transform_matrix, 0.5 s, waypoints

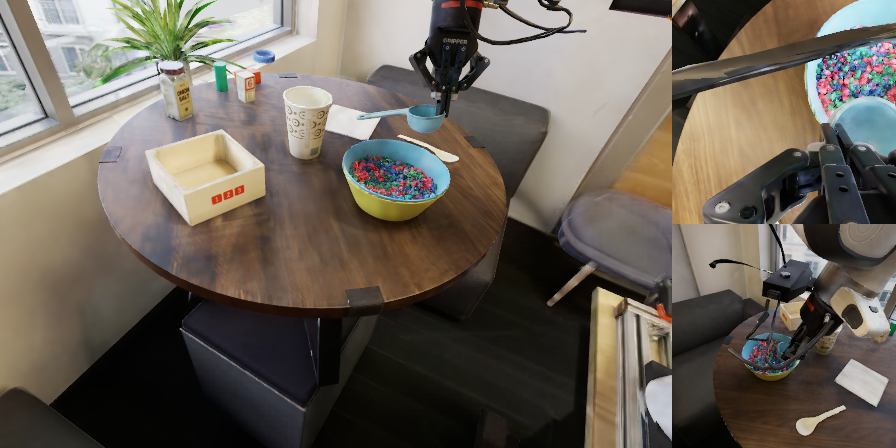R 547 -80 143, -25 34 -90, 81 58 -1, 4. Camera 424 510 392, 32 -66 -67, -85 -52 10
matrix: -0.525 0.812 -0.255 0.547 0.736 0.584 0.342 -0.080 0.426 -0.008 -0.905 0.143; gripper: 0.004

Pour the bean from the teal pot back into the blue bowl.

matrix: -0.514 0.824 -0.237 0.548 0.752 0.566 0.337 -0.031 0.412 -0.005 -0.911 0.144; gripper: 0.000
